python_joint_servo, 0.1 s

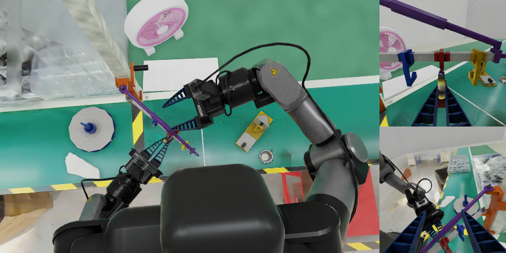R joints -39 -42 26 -99 63 -72 30, 301 40 316, -26 92 -28, 96 23 -13, 61. L joints 28 24 -20 -101 -37 -40 49, 257 73 130, 72 -69 -2, -69 -72 2, 11. Camera 129 3 1147, 17 -1 -99, -8 -100 0
right.servo_j([-0.685, -0.727, 0.461, -1.730, 1.104, -1.249, 0.519])
right.gripper.move(0.061)
left.servo_j([0.484, 0.411, -0.355, -1.758, -0.652, -0.699, 0.859])
left.gripper.move(0.011)

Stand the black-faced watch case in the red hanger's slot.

right.gripper.move(0.062)
left.servo_j([0.474, 0.403, -0.359, -1.742, -0.655, -0.701, 0.865])
left.gripper.move(0.000)
